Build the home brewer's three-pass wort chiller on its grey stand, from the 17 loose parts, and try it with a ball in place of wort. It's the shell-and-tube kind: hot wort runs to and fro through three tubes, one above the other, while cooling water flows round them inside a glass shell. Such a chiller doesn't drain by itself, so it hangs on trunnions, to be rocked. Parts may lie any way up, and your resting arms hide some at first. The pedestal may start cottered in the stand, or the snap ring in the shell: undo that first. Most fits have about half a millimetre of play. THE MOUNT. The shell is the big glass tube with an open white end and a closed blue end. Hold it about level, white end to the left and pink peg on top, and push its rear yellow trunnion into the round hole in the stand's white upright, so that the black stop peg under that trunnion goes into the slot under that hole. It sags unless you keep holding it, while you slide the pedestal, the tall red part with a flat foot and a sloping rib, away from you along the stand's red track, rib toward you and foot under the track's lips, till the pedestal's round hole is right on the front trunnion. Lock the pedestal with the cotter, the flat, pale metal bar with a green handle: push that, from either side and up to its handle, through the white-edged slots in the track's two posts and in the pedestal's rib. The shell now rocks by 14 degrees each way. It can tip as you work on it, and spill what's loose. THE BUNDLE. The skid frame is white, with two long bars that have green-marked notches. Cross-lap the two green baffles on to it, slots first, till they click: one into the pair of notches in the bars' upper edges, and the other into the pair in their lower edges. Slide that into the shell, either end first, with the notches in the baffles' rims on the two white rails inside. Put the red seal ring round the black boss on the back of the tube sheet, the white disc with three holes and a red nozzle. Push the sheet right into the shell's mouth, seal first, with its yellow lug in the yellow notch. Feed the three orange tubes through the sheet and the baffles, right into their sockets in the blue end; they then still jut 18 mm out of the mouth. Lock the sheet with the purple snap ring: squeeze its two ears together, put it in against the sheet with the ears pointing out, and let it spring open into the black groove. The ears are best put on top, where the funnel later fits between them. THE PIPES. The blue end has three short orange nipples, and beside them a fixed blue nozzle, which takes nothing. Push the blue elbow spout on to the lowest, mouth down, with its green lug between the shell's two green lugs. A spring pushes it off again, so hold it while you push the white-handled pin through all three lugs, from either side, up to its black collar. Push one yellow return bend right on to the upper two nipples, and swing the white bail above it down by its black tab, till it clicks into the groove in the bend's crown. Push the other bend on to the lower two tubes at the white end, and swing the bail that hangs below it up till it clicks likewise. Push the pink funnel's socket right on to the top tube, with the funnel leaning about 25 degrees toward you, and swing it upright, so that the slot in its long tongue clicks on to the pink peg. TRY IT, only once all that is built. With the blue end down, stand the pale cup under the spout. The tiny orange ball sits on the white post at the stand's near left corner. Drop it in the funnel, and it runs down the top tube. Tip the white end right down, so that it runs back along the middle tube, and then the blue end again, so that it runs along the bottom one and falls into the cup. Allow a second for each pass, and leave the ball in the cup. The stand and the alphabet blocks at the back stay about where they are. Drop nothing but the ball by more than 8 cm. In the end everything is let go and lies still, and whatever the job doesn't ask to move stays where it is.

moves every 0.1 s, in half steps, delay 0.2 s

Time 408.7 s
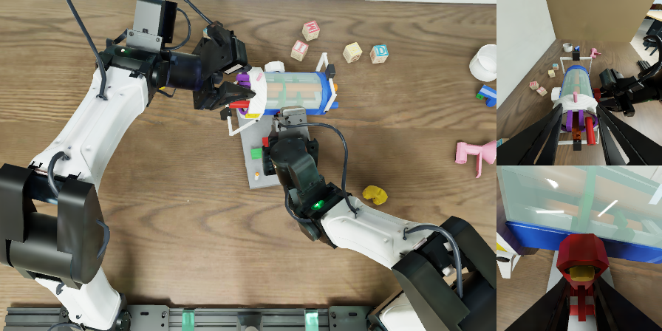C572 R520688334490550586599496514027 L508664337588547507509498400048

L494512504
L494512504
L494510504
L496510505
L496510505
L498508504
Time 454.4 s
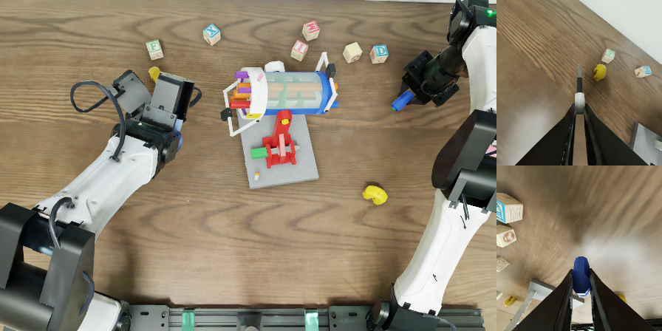C572 R587698360474597499557515419021 L466688345481574565584478550013

R367478468451560565490 L653358504535602497490
R380464474461546554490 L650352492539600497490
R407470487477530535490 L641350474542594496490
R430474498491520520490 L634348464546590495490
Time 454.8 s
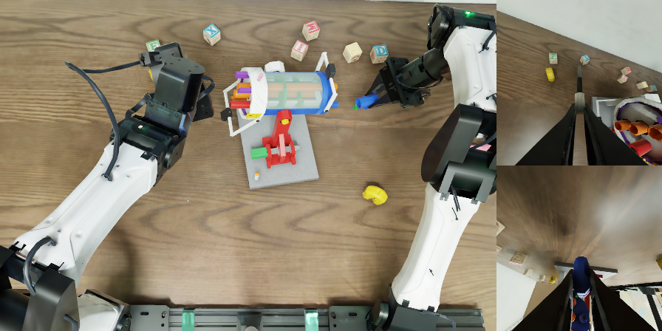C572 R570699355443581490524505403021 L488670345518564575596471502013

R459474503499512511490 L629350442547586489490
R474464503504506506490 L627352428545586484490
R485458504507504503490 L627454410503566466490
R487460505508502502490 L629552402462550455490
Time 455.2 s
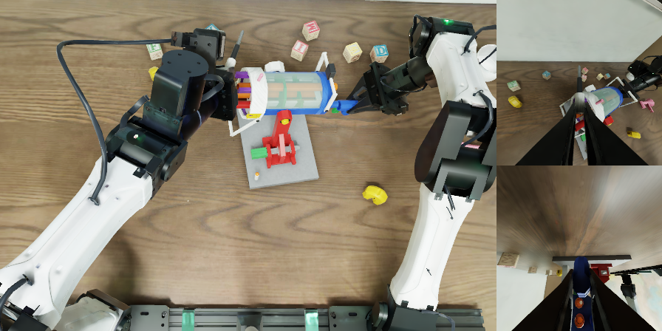C572 R563701353435575488516498401021 L506650338551547572586470459013

R488462506509500500490 L620618391430532451490
R489464504509500500490 L609642388413520450490
R489470504508500502490 L592630400416502453490
R490482502 L577614413422490459490
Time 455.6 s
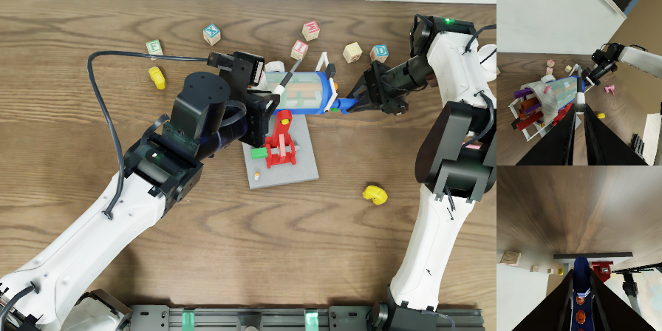C572 R563699354435576490515500401021 L525658323574545551567444451013

R496496500 L574606429432472461490
R499504497 L572606441441456461490
R501506498 L572580483464442465490
R501504498 L564556524484432468490
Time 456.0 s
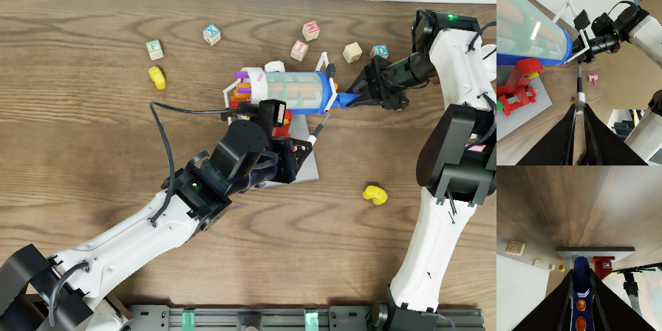C572 R561696354435575492515503401020 L541670309582540542552418475013

L546548542499428471490
L538542542507428472490
L519548531509424467490
L505554522512420461490
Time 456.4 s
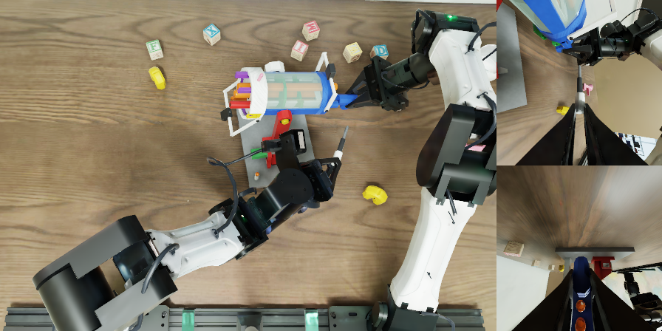C572 R561696354435575492515502401020 L554679311573529563543410492013

L488568506507426466490
L478576494503432470490
L466546524503450479490
L460518556502464487490
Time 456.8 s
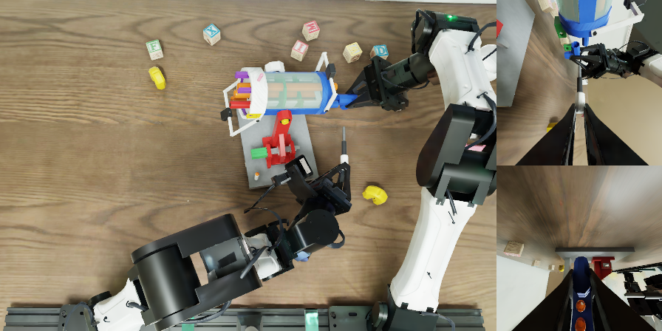C572 R561696354435575492515502401020 L558689312552512584527404498013

L467498555502478492490
L480494537501488494490
L494502513
L500502504
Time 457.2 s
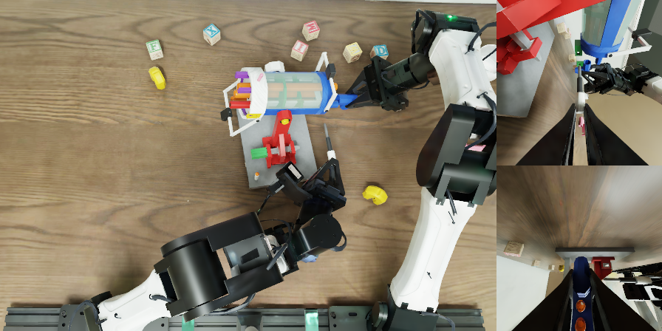C572 R561696354435575492515502401020 L553691319540510591523403500013

L500502504
L500502504
L500502504
L500502504
L498504504
hold
